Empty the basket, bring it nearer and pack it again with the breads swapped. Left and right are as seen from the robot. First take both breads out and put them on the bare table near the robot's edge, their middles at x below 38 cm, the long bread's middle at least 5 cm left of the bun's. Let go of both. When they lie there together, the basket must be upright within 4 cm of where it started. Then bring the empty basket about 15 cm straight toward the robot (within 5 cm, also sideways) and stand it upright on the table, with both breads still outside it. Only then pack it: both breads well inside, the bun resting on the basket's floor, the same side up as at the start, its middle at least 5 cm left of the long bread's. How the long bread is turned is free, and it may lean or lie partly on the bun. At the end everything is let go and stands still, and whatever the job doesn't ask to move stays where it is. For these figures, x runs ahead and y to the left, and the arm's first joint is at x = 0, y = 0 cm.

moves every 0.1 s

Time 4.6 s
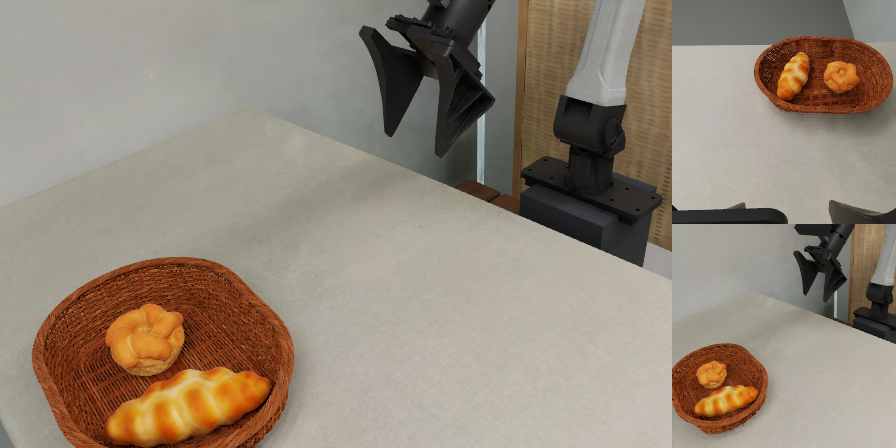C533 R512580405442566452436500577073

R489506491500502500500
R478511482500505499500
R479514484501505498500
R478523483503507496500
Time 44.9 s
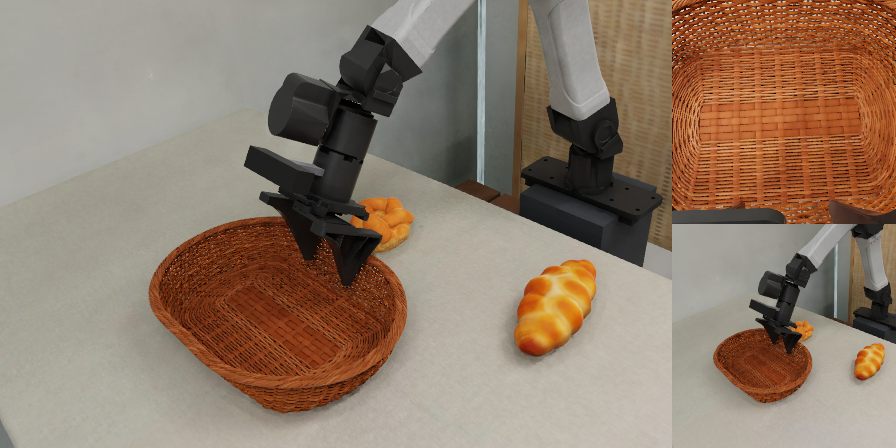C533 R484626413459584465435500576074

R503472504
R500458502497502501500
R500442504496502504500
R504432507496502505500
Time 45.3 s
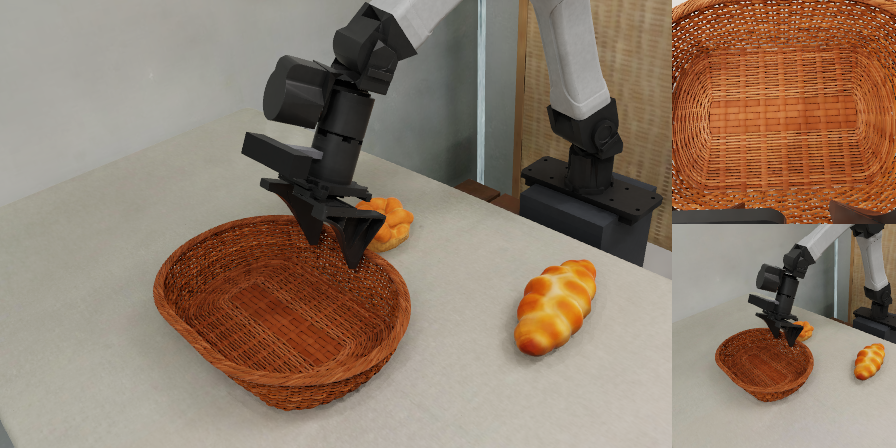C533 R487619414464587467435501576074

R502444507495501506500
R497462504495502507500
R499482504496501503500
R502490504
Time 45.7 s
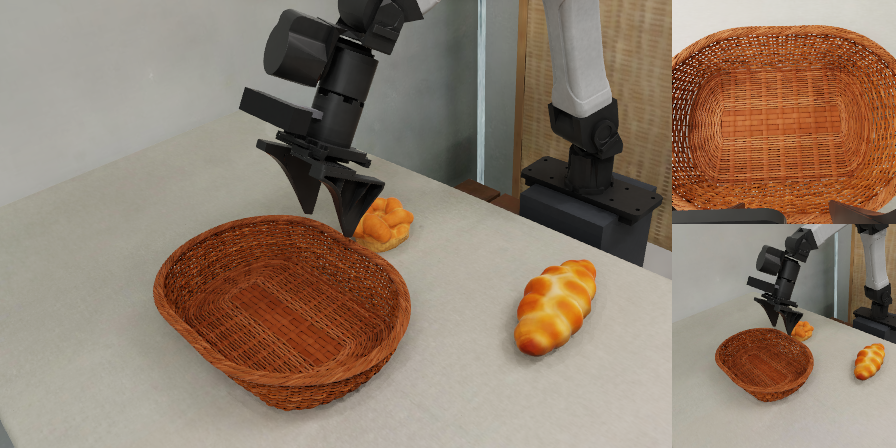C533 R486609414460585466435500576074

R502490504
R501490504497501501500
R501490503
R501491501
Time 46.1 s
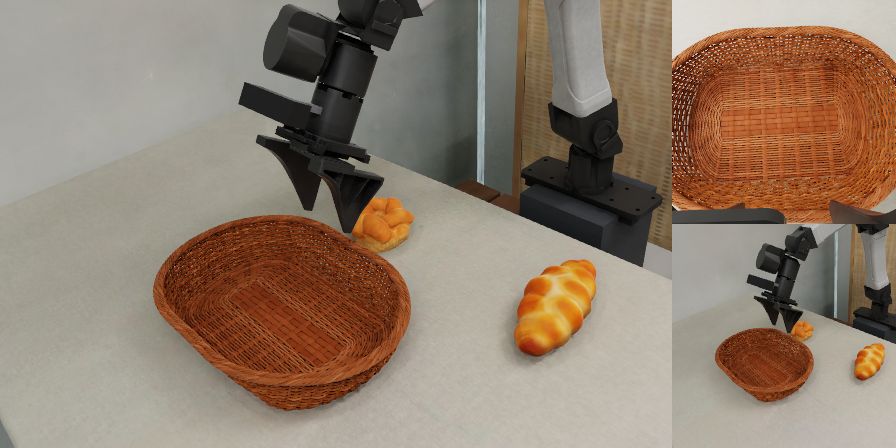C533 R486608415459584464436501576074

R502494500
R502499501
R502502501
R501503501
R502503501
R502503501
R501503501
R501503501
R501503501
R501503501
R501503501
R511504513500503501500
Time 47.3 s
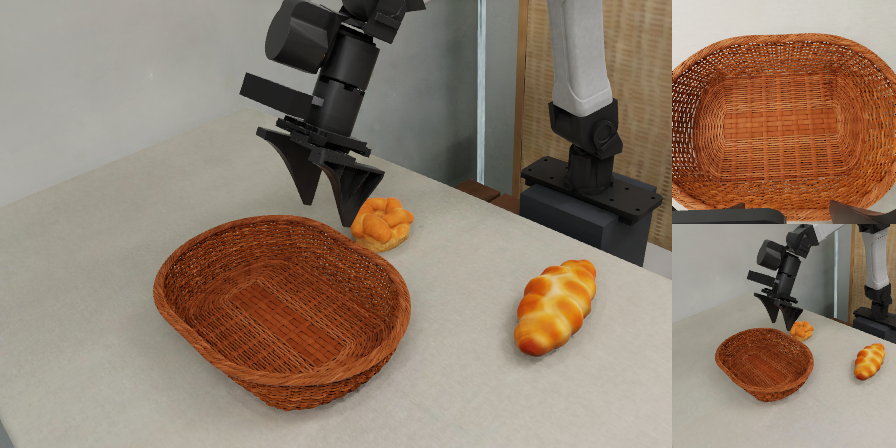C533 R486606415458583463436501576074

R520505524499505503500
R517503522498504503500
R515500522497505504500
R518502524497505504500
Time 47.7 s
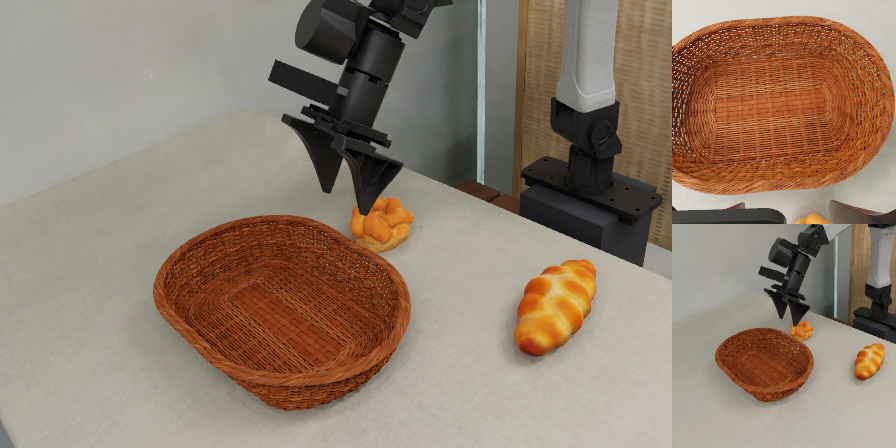C533 R493607424453581464440500580074

R525505529497506503500
R524504530497506504500
R524504529496505505500
R524505528496505505500
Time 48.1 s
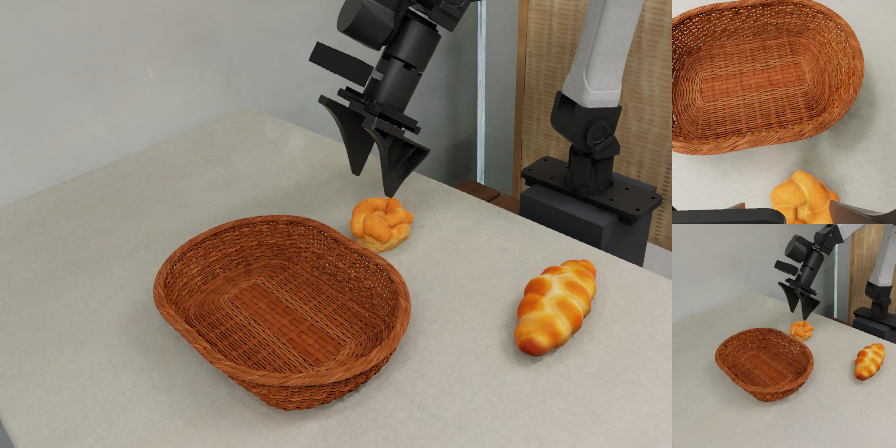C533 R501608435446577466448501585074

R524508528497504505500
R521509525497503505500
R519510522498502504500
R514509515499501503500
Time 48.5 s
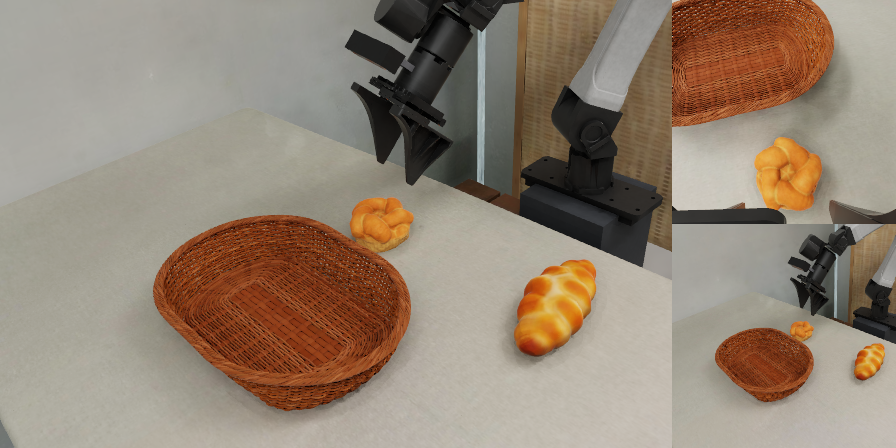C533 R509610445440573468454501589074

R508512508
R503514504
R503516503499498500500
R503515502
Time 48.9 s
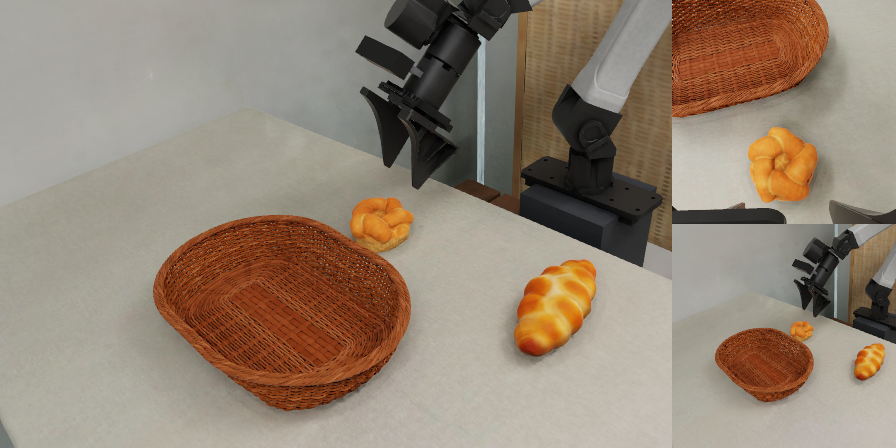C533 R511614447439572468455501589074

R502513501
R501511500500498501500
R501511501
R502511501
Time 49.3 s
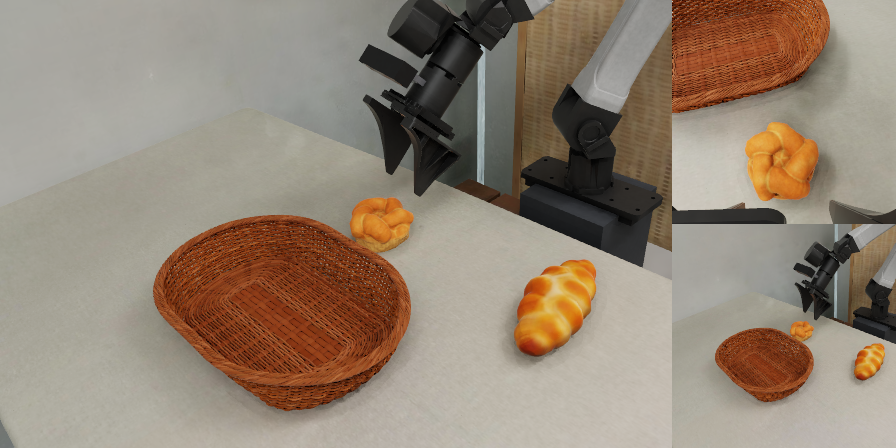C533 R511617448438572467455502589074

R501509501
R500506500
R500504500
R500504500
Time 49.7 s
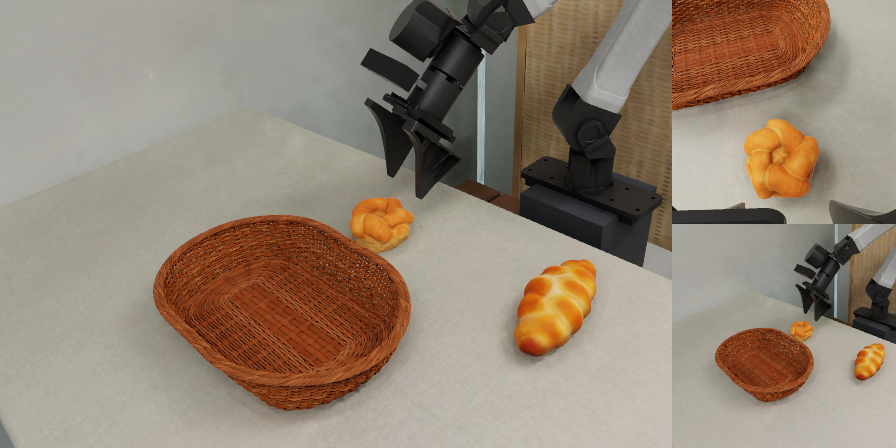C533 R512618448438572467454502589074

R500503500
R500503499
R500503499
R500502500
